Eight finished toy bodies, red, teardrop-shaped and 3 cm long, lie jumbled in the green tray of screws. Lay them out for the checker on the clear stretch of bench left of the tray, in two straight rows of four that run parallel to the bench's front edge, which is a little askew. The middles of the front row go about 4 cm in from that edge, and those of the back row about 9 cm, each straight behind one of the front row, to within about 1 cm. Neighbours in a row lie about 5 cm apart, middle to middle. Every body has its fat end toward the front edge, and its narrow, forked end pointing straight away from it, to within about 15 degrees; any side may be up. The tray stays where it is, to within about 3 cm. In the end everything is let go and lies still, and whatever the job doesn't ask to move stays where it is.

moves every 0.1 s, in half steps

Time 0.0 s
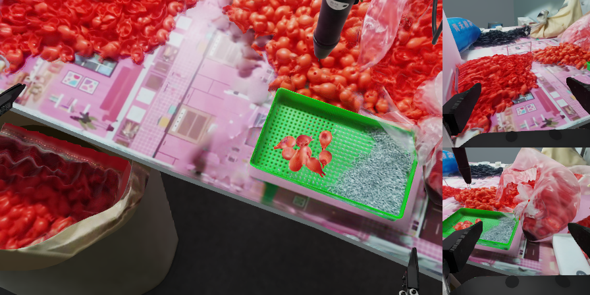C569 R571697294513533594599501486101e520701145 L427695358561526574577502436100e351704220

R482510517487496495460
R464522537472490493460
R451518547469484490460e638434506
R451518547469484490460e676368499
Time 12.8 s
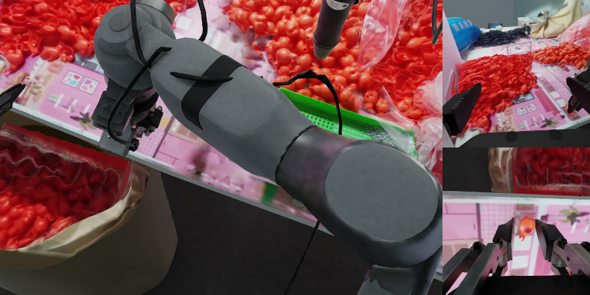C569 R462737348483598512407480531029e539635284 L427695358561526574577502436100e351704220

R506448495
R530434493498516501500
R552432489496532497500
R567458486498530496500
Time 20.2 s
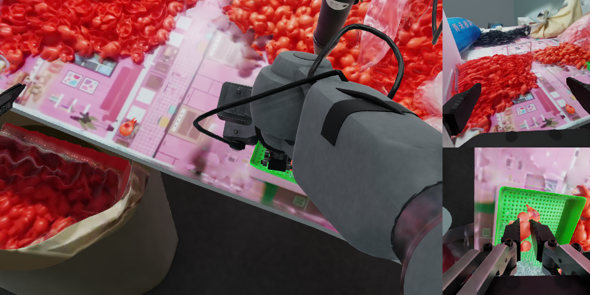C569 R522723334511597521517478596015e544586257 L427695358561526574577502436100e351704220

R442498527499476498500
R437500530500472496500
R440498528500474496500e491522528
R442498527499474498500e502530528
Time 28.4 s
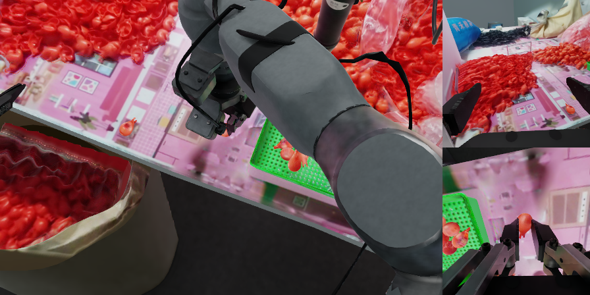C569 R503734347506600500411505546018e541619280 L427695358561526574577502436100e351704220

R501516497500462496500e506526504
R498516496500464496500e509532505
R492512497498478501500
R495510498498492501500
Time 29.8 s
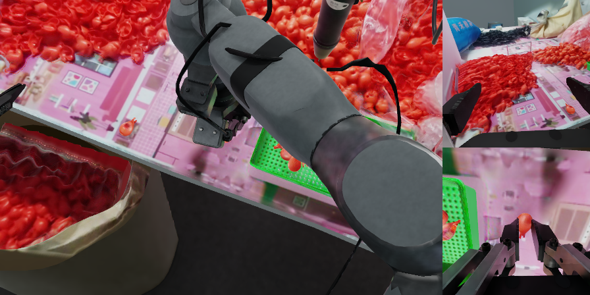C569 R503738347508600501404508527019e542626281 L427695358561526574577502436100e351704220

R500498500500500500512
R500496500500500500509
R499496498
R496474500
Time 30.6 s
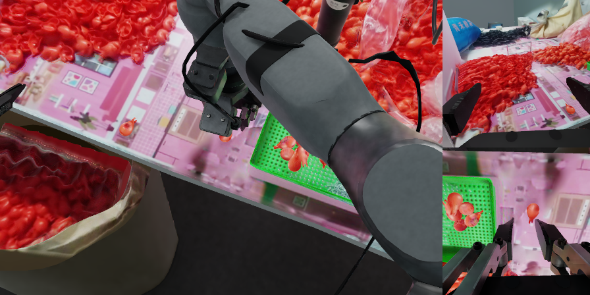C569 R507726347508600501405507532029e545620277 L427695358561526574577502436100e351704220

R557480495503512501500
R557496491503514501500
R553500491502514499500
R542500491502512499500
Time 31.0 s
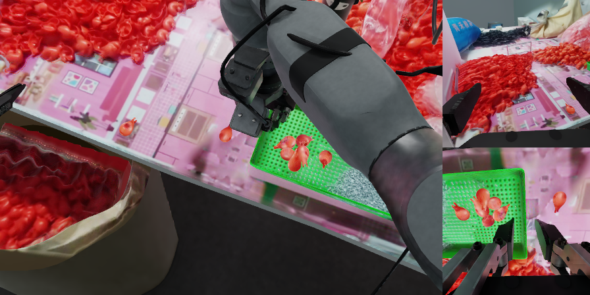C569 R519724345508600502409506541029e552618272 L427695358561526574577502436100e351704220

R539502493503512501500e514484482
R533502495503512501500e510484484
R531500494500514500500
R523500493500514500500
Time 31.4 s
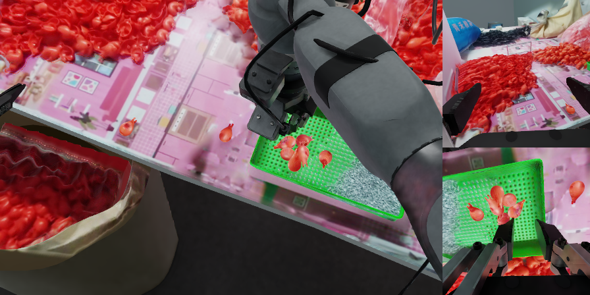C569 R525725344508600503413505550029e555616269 L427695358561526574577502436100e351704220

R522500496502514499500
R521502497503512501500
R518504496501512502500
R512502497500508500500
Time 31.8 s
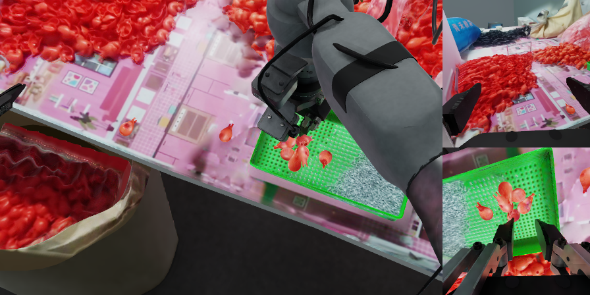C569 R529725344508600504418504557029e557616267 L427695358561526574577502436100e351704220

R510502498500506500500e498486496
R512502497501508502500e499486494
R514502498500508500500
R512504497500508500500
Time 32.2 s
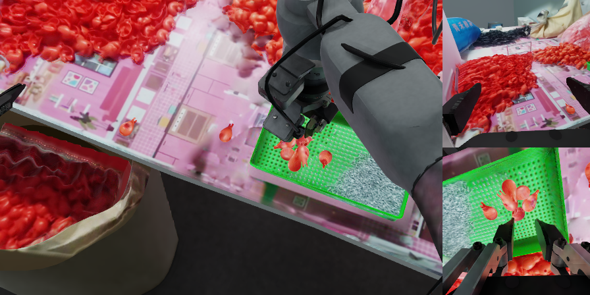C569 R532725343508600504421504561029e557615266 L427695358561526574577502436100e351704220

R512506497503510501500
R512508497501510502500
R505506496
hold
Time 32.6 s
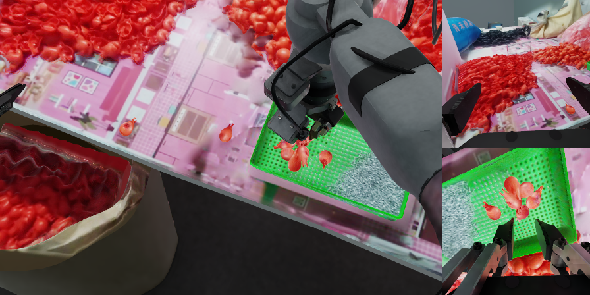C569 R533726343507600504424503565029e558615265 L427695358561526574577502436100e351704220

hold
hold
R501522497
R501542497
R502544495
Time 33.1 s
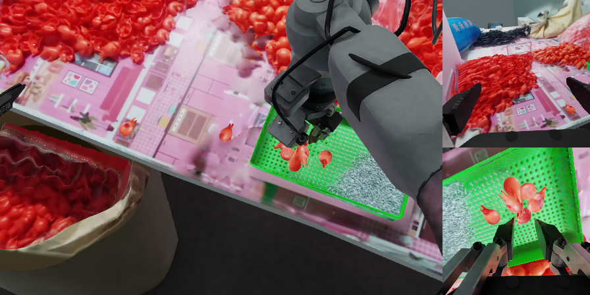C569 R534731343507600504425503566029e558617266 L427695358561526574577502436100e351704220

R499534498
R501522502
R500516500
R501506502502498499482
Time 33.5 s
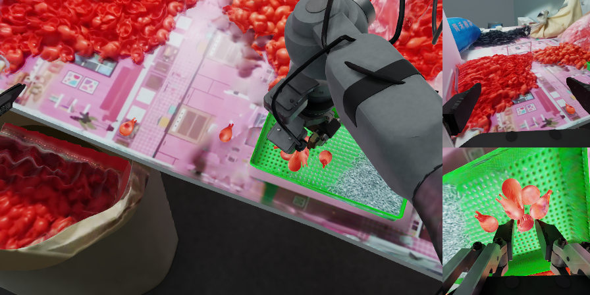C569 R534735343507600504424503565026e558619267 L427695358561526574577502436100e351704220

R501502502502498499482
R499500498500500500487
R500500500500500500494
R500500500500500500494
R500500500500500500494
R500478500500500500504
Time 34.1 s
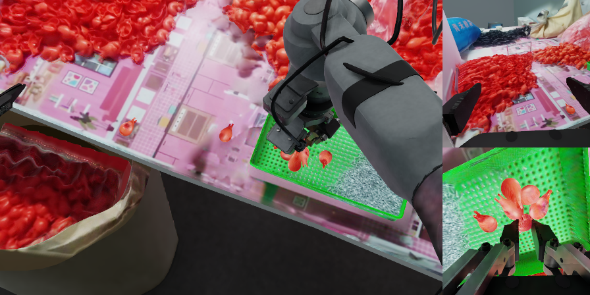C569 R534735342507600504424503565018e558619267 L427695358561526574577502436100e351704220

R497456499
R497438504
R495432503
R497458504
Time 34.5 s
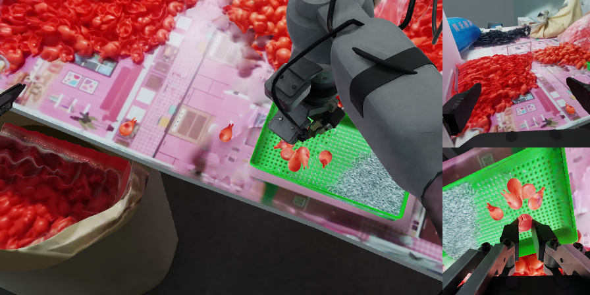C569 R534724343507600504424503565018e558614265 L427695358561526574577502436100e351704220

R497486504
hold
hold
R470500507508494503500
R439498515519490507500
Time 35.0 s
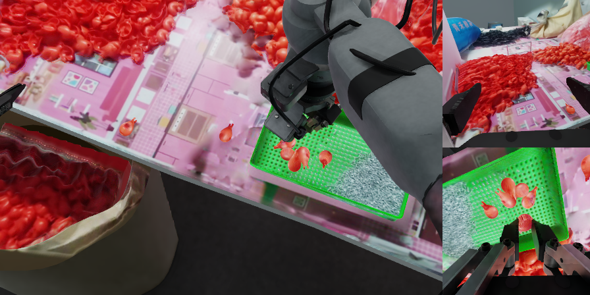C569 R530724344506599509423499564018e558613264 L427695358561526574577502436100e351704220

R448494511514490507500
R449496509508492503500
R441498516510492502500
R424498518511488504500
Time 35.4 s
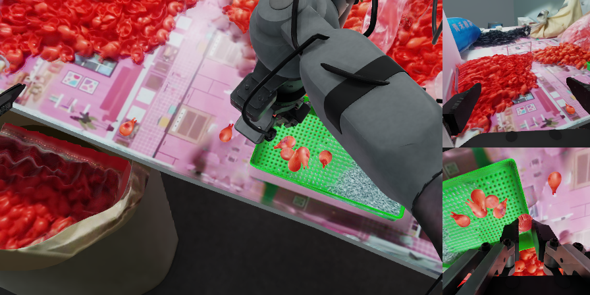C569 R518723348502598517420491559018e557612264 L427695358561526574577502436100e351704220

R425498520510490502500
R425500520509490500500
R424500518507488501500
R426500517507490501500
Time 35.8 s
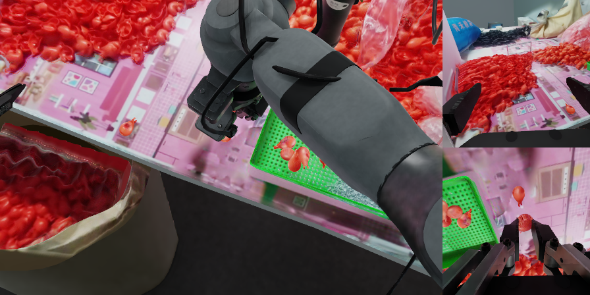C569 R504723352500597523416487553018e553612269 L427695358561526574577502436100e351704220

R428500521507490501500e477516526
R427500519507490501500e479522525
R427500519507490501500
R425500520507488501500
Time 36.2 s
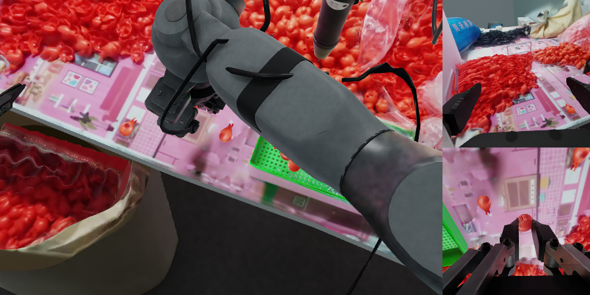C569 R489723356498596528412485545018e547615274 L427695358561526574577502436100e351704220

R444500517504492500500
R450502515504492500500
R447504518506490499500e480530523
R443510516506486499500e481538525
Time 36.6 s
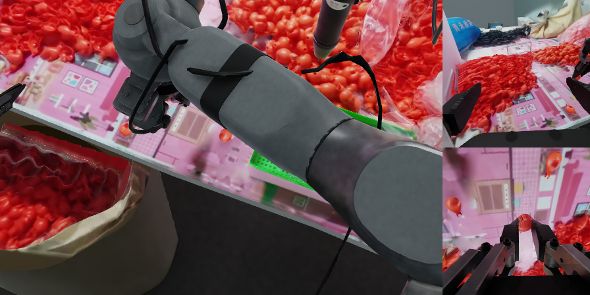C569 R479723359497595532409484538018e542618278 L427695358561526574577502436100e351704220

R446516512504488500500
R459520511504488498500
R465520510504486498500
R477522507504488498500e497540512
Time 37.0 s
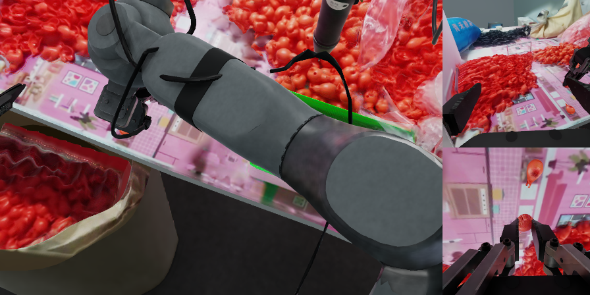C569 R471727362495594534406484529018e538622282 L427695358561526574577502436100e351704220

R483524506503488496500e502546510
R482524500502488499500
R487520501504488498500
R489520501504486498500
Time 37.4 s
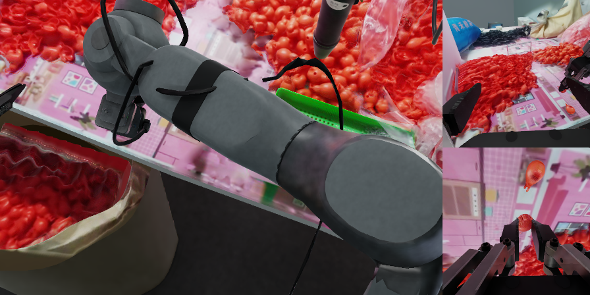C569 R468731363493593536403485520018e538628283 L427695358561526574577502436100e351704220

R493522499501486497500e504534503
R495514498501492497500e507536501
R494510501500496500500
R496510502502492499500
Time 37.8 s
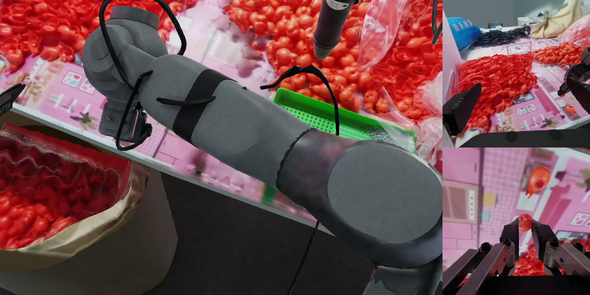C569 R467734363493593536402487514018e539633283 L427695358561526574577502436100e351704220

R498512501502492499500
R499514498e508532498
R500516500e508538498
R495516498
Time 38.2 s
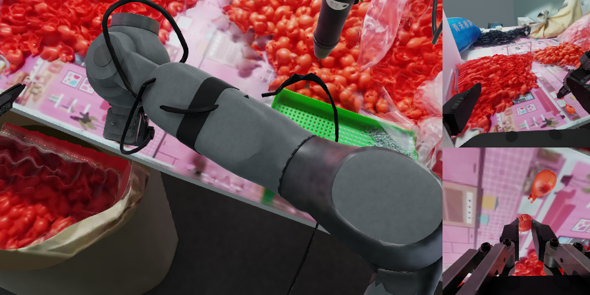C569 R467737363492593536401487511018e540637283 L427695358561526574577502436100e351704220

R498506501
hold
hold
hold
R500502500500500500514
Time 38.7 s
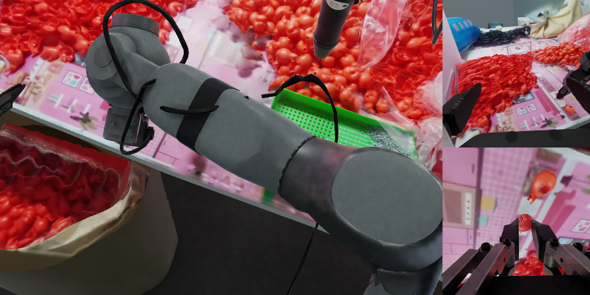C569 R467737363492593536401487511019e540638283 L427695358561526574577502436100e351704220

R500500500500500500509
R500498500500500500505
R500494500e507516497
R503472492e516506492
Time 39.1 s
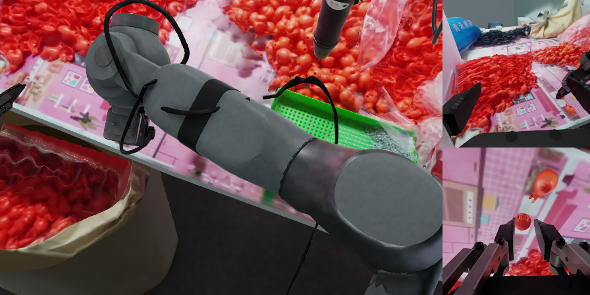C569 R468737362493593536401488511027e541638283 L427695358561526574577502436100e351704220

R500452482
R519436474499484494500
R538430469499470485500
R557454475499472485500
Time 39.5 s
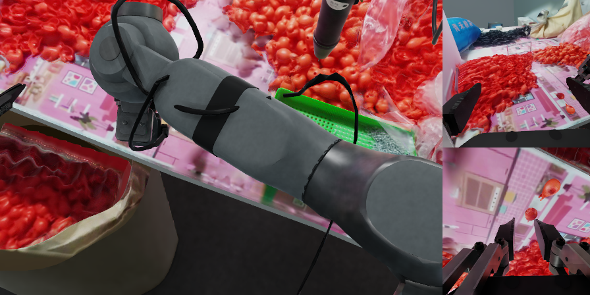C569 R473726357494594534400494498027e546633279 L427695358561526574577502436100e351704220

R563478479499476487500
R571494478497478488500
R544496486498486492500
R545498488498486492500e517470481
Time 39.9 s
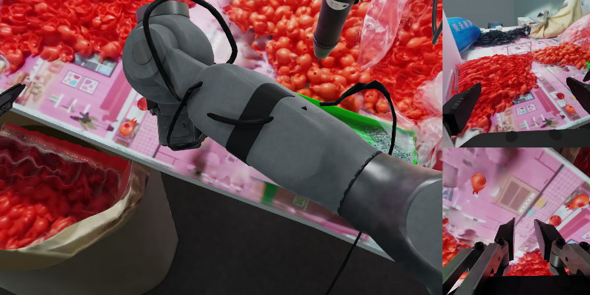C569 R485724354496595532401501484027e552627274 L427695358561526574577502436100e351704220

R556498483496478491500e519454474
R576496484497478488500
R574498483496474486500
R585496482495470480500
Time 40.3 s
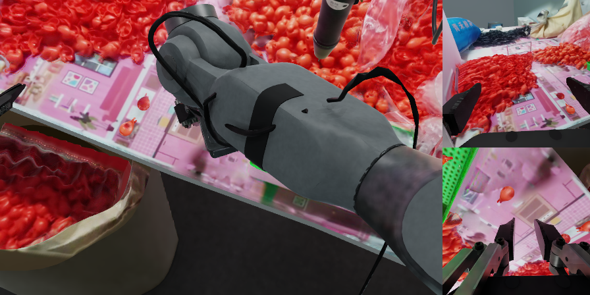C569 R496725350495596528406506465027e549609270 L427695358561526574577502436100e351704220

R571492491499480483500
R558496488498478486500
R551500482493468486500
R557500484492466482500e453450493
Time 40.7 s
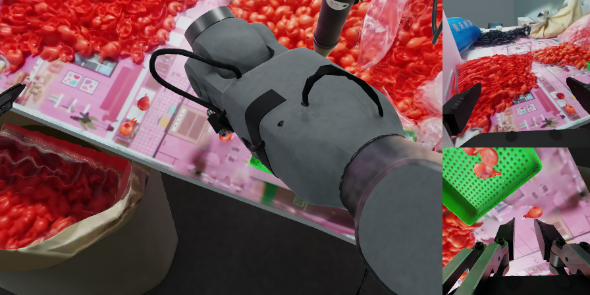C569 R507724347500597524417514446027e541595267 L427695358561526574577502436100e351704220

R553498491492466484500
R542498491493466486500
R536498492491468486500e470478501
R528500494491466486500e456476505
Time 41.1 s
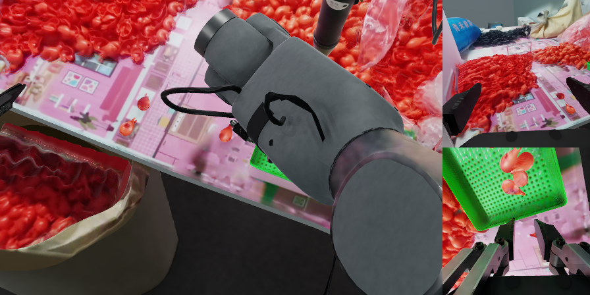C569 R515725345504598519435517426027e535591267 L427695358561526574577502436100e351704220

R530498497491464486500
R526500494490466487500
R523500498490466487500
R511498499495480494500
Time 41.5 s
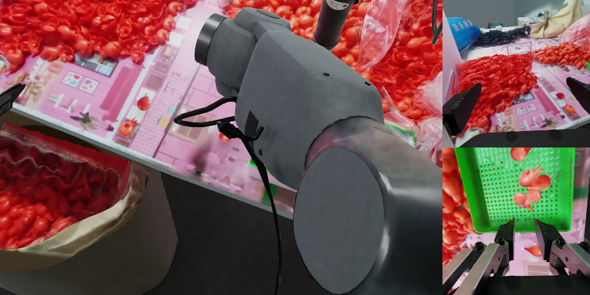C569 R519726344509599514457516411027e530589268 L427695358561526574577502436100e351704220

R513498500496484495500
R514500498495478494500e507506501
R514502498494478492500e512510503
R505506497491478495500
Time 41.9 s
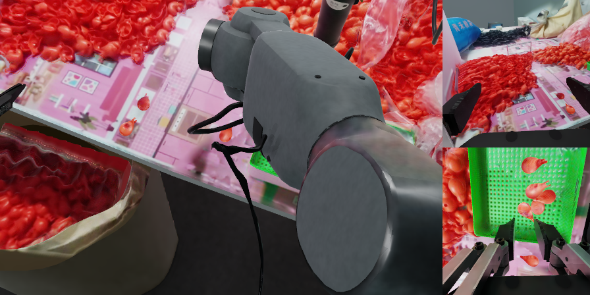C569 R522726343512599511471514405027e530590269 L427695358561526574577502436100e351704220

R506506499491476495500
R511506499492478493500e513514505
R505504497488442493500e517510499
R493504499482406495500
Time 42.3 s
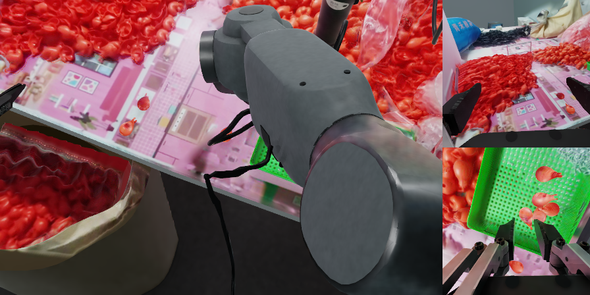C569 R523727343514599508508507401027e531591270 L427695358561526574577502436100e351704220

R497500495480396494500
R502498495479394492500e514500493
R503498496489442494500e519504493
R494502496498488501500
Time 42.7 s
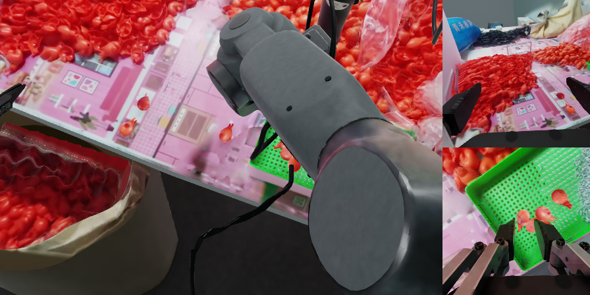C569 R524727341515599505559495420027e532591269 L427695358561526574577502436100e351704220

R492502497
hold
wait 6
R505518502
R511538504
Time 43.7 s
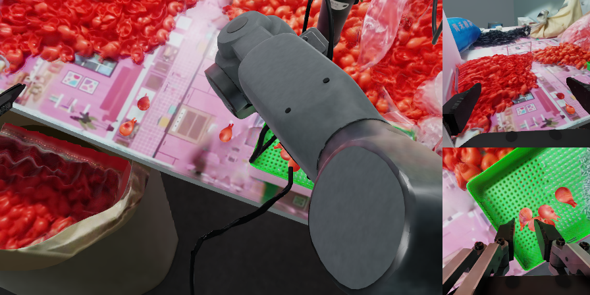C569 R523729341514599505560496420027e533592269 L427695358561526574577502436100e351704220

R513544500e533542513
R509536500e537542509
R498524501
R497516499
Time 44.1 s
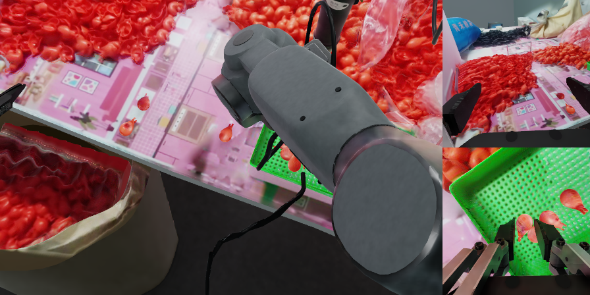C569 R525735341514599505560495420027e538598271 L427695358561526574577502436100e351704220

R501506502500500500484
R503502501500500500484
R503502501500500500489
R502502499498500501493
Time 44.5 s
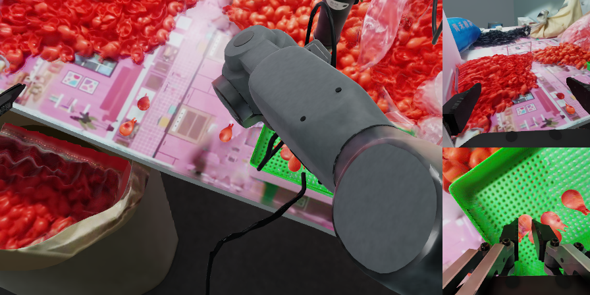C569 R525736342514599505560496420019e538598271 L427695358561526574577502436100e351704220

R502502499498500501493
R502500499500500500493
R496480497
R492458497
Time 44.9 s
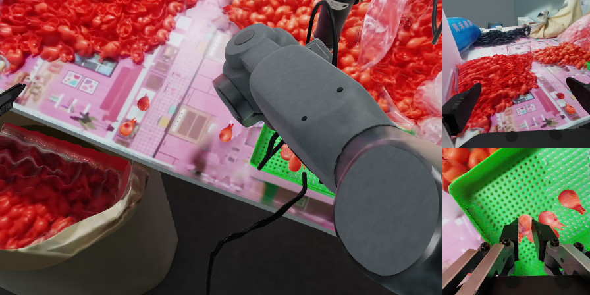C569 R525733341514599504560495420019e538597270 L427695358561526574577502436100e351704220

R488440499e510476475
R486434498e513474472
R488460499
R492486502
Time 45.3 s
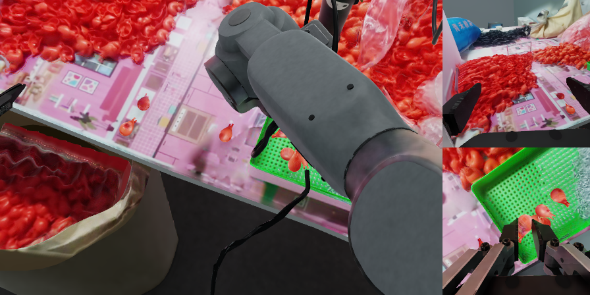C569 R523724341514599505560496420019e539593266 L427695358561526574577502436100e351704220

hold
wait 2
R470500492506506508490
R439498489514512516490
R443496487510508513490
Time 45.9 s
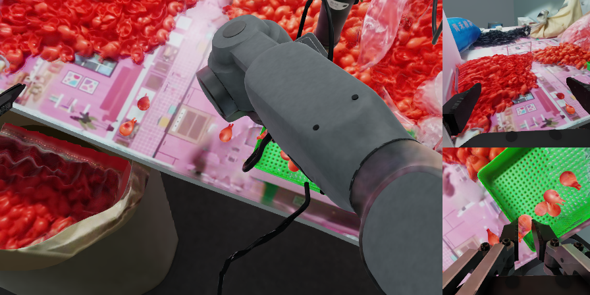C569 R516724340508599510556504417019e541592265 L427695358561526574577502436100e351704220

R443498487507506510490
R434498491509508509490e509508500
R423498487508508507490e509512505
R446502488503504507490
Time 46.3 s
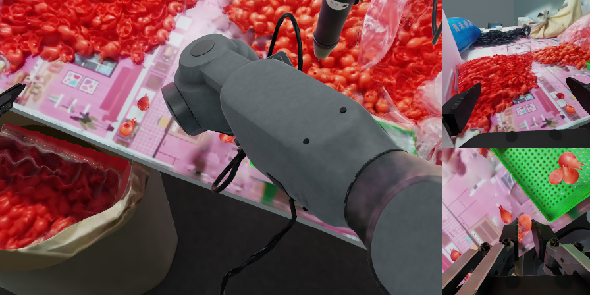C569 R503723338503599515550512414019e543594264 L427695358561526574577502436100e351704220

R475502494503546512490
R497500499506594517490
R496500502508604518490
R496500502508604518490
